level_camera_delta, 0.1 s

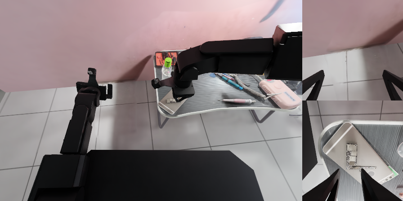R 102 456 283, -2 100 -2, -8 2 100, 36. L -258 523 385, -12 56 82, 98 17 2, 100. Base. Camera 503, -1 87 50, 100 1 0

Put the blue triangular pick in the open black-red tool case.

R521496511500495501507 L500500500500500500499
